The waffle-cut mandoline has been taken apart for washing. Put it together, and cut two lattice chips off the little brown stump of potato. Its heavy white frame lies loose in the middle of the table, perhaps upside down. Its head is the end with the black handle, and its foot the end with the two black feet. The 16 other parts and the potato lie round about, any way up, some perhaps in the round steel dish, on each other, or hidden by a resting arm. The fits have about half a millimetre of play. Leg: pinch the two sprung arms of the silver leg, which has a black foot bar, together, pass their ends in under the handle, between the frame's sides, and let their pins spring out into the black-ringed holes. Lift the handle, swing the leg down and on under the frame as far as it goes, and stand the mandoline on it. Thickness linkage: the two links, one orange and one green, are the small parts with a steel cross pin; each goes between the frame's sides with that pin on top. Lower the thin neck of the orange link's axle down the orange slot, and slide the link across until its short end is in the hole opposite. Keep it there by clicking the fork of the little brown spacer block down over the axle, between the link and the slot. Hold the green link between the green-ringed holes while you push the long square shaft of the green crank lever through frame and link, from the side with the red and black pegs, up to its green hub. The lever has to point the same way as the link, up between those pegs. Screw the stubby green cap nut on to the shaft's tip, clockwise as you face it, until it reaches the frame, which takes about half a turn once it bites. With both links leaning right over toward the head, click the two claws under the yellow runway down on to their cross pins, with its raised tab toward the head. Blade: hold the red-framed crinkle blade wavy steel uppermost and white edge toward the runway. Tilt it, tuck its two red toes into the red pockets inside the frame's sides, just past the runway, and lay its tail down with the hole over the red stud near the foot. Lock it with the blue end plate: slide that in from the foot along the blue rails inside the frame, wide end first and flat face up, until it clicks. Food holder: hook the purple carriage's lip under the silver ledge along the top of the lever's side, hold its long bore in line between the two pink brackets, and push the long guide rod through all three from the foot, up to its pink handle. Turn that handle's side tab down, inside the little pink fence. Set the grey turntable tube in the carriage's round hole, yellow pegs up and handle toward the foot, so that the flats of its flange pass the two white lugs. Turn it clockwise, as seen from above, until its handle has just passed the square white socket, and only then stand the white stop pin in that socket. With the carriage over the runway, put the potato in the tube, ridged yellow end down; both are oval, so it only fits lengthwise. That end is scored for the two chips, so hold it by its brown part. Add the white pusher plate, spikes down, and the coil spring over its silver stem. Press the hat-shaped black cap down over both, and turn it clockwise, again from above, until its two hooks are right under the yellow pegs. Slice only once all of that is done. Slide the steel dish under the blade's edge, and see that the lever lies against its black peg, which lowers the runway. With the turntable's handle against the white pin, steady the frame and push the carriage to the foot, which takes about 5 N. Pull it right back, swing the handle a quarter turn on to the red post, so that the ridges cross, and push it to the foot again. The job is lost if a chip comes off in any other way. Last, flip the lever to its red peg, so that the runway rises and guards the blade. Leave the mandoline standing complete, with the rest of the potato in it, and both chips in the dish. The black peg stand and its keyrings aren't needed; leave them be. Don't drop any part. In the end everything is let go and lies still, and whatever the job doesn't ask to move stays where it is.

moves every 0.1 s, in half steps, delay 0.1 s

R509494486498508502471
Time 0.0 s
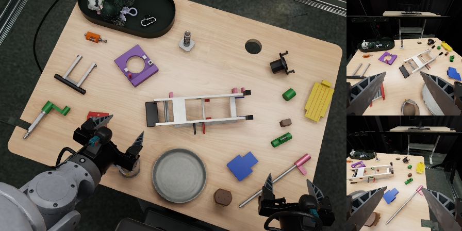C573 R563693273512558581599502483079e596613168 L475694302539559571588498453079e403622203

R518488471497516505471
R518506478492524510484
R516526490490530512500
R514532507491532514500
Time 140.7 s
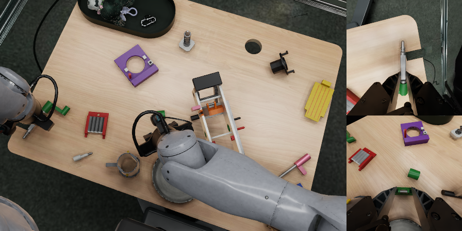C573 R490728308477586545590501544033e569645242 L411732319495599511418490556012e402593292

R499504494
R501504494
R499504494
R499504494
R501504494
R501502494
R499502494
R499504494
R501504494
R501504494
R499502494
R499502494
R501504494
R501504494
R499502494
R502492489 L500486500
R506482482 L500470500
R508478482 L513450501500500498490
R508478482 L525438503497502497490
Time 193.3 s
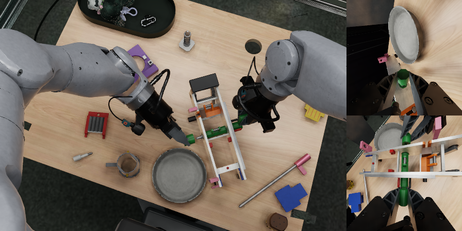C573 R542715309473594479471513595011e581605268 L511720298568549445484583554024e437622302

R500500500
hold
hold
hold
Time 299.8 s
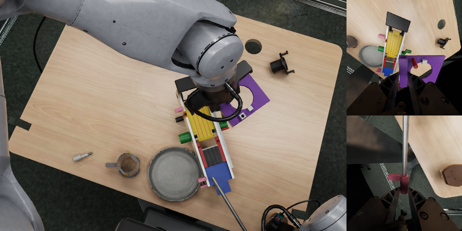C573 R550715227466590473572543555016e614594224 L527681306521597490583488554018e448573312

R462514451491526506490 L452550478503528516490
R461520455495518503490 L451552482503522514490
R462518457495512503490 L456548485503518514490
R475512469496506501490 L473532488502512508490
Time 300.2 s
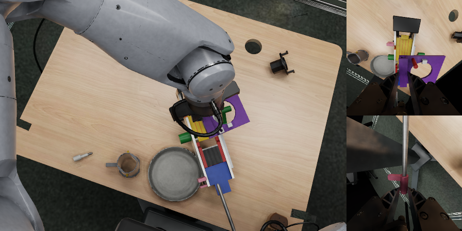C573 R542718218458588476579548538016e614599219 L518690303509599492593495537018e452574312

R482516492 L482526494501506504490
R483520508 L483528498
R487522513 L483528498498504502490
R490518508 L487524499
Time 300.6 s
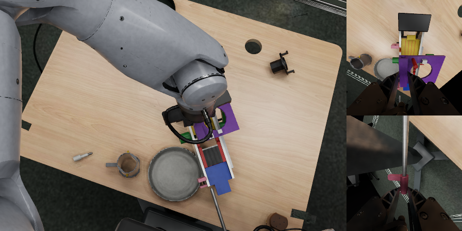C573 R538721217457587475579549536016e613603222 L513697302505600492594498533018e454576312

R492516508 L490518500
R495514505 L491516498
R497512505 L491512498500502502490
R497510505 L492510500
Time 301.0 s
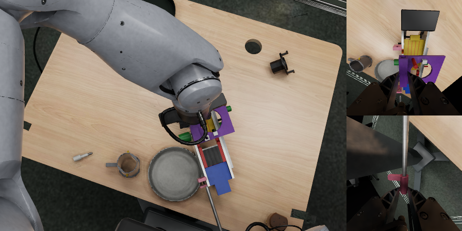C573 R536723218457587475579549536016e611606225 L512699302504600492595498532018e454578313

R497510507 L494510499
R497510507 L494512499
R497508507 L494512499
R499506504 L496506499
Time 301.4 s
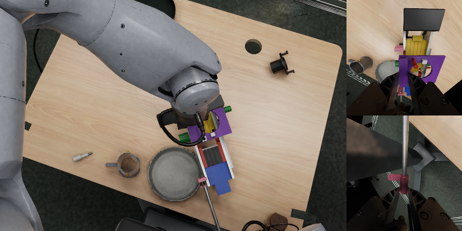C573 R535725219457587475579549536016e611607227 L511701302504600492595499532018e454579313

R501504504
R502502502
R502502502
R502502502
R502502502
R502502502
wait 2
L500510502
L499518504
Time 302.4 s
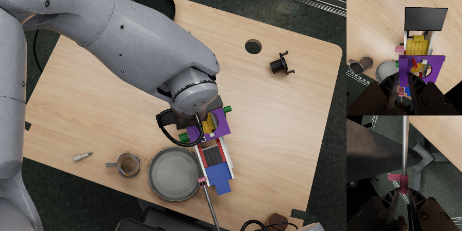C573 R535725219458587475579549537016e610608227 L510702302504600492595499532018e455580313

L497522503502500502490
L498518502
L498514502
L499512504
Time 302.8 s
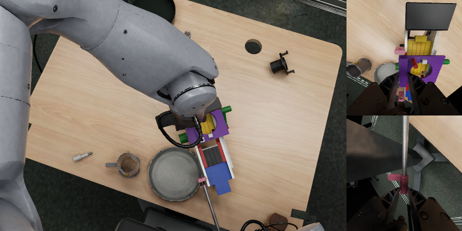C573 R535725219458587476579549537016e610608227 L510706303503600493595499532018e456582313

L500510502e516498498
L498506498e516492498
L494500501
L492500500
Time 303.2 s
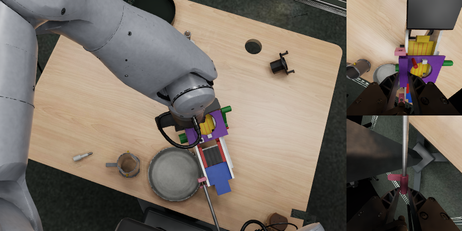C573 R535725219458587476579549537016e610608227 L509707303503600493595499532018e457582313

L494500499
L494500501
hold
hold
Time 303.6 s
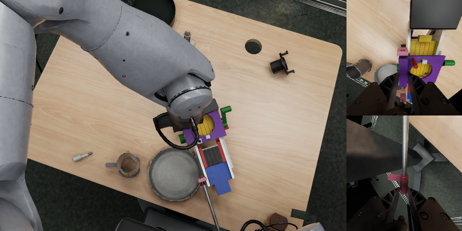C573 R535725219458587475579549536016e610608228 L508707302503600493595499531018e457581313

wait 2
R499498506
R497498513498500500490
R497498513
R497498513
R498496509
R497496513
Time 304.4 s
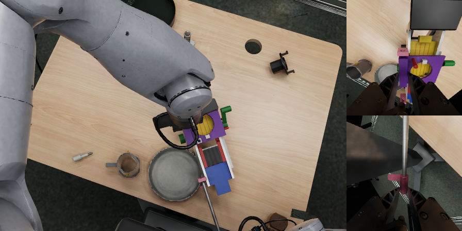C573 R535725221458587475579549536016e610608229 L508707302503600493595499531018e457581313

R497496513
R495498513
R497498513
R498498509
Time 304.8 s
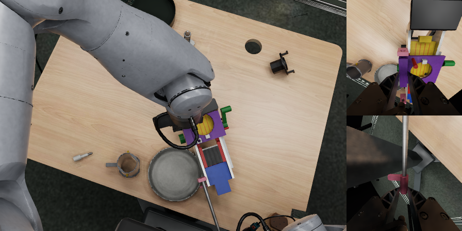C573 R534725222458587475579549536016e610608229 L508707302503600493595499531018e457581313

R499498506
hold
hold
hold
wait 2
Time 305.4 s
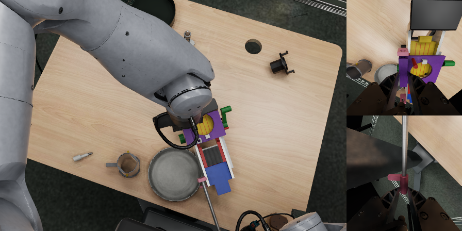C573 R534725223458587475579549536016e609608230 L508707302503600493595499531018e457581313

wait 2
R495496513
R490494529498498498490
R490494537
R490496539
R489494535
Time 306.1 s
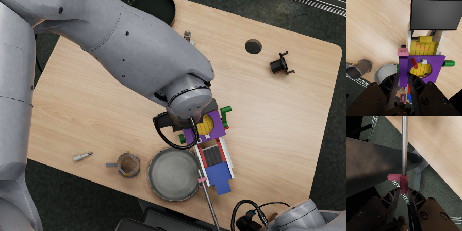C573 R532723229458587473579549536016e608608233 L508707303503600493595499531018e457581313

R489494535
R490496537
R491496535
R495498522
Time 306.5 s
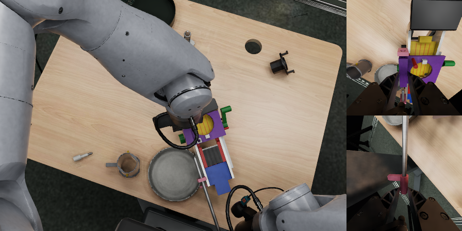C573 R529722236458587473579549536016e607608237 L508707303503600493595499531018e457581313

R495498515
R497498515
R496498517498498498490
R497498513
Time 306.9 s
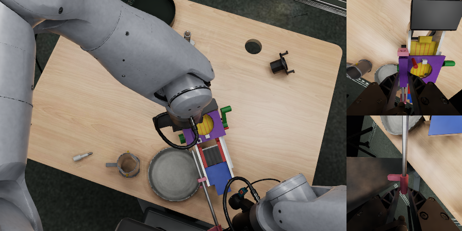C573 R528721240458587472579549536016e606608240 L508707303503600493595499531018e457581313

R497500513
R498500509
R497498507
R497498507
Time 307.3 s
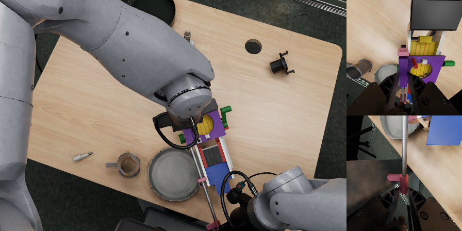C573 R528721242459587472579549536016e605608241 L508707303503600493595499531018e457581313

R498498509
R498500509
R499500504
hold
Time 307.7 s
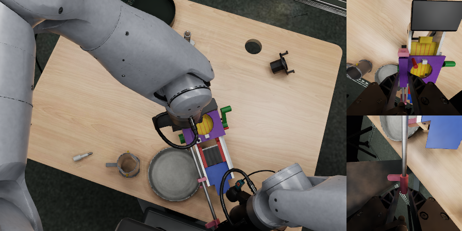C573 R527721243459587472579549536016e604608242 L508707303503600493595499532018e457581313

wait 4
R494498518
R489494531
R486494540502502502490
R489494533
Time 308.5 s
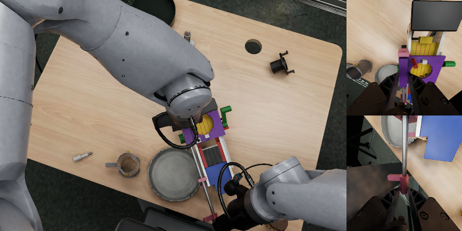C573 R526720248458587473579549536016e603608244 L508707303503600493595499532018e457581313

R490494531
R489496533
R489496533 Le510494500
R489494531 Le510494500
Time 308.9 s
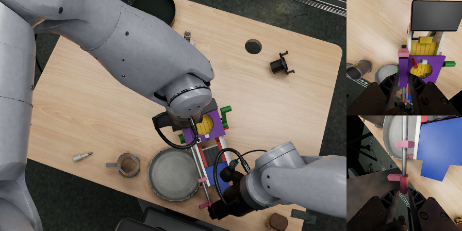C573 R524719254458587473579550535016e601608247 L508708303503600493595499532018e457581313

R488494529
R490496527
R492498520
R494498512
